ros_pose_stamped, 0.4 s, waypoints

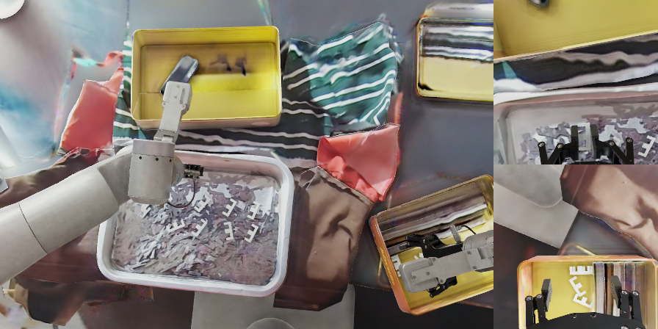R 214 -215 101, -17 37 -91, 91 41 0, 69. L 363 228 71, 21 0 -98, -3 -100 0, 13. Camera 186 86 1000, 21 2 -98, 8 -100 0
right_pose: {position: {x: 0.2140, y: -0.2154, z: 0.1015}, orientation: {x: -0.530, y: -0.823, z: -0.111, w: 0.175}}
right_gripper: {position: 0.0692}
left_pose: {position: {x: 0.3626, y: 0.2283, z: 0.0706}, orientation: {x: 0.994, y: -0.014, z: 0.107, w: 0.000}}
left_gripper: {position: 0.0134}

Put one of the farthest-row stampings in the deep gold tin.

right_pose: {position: {x: 0.2140, y: -0.2154, z: 0.1014}, orientation: {x: -0.530, y: -0.823, z: -0.111, w: 0.174}}
right_gripper: {position: 0.0700}
left_pose: {position: {x: 0.4848, y: 0.2086, z: 0.1067}, orientation: {x: 0.990, y: -0.059, z: 0.128, w: 0.007}}
left_gripper: {position: 0.0122}
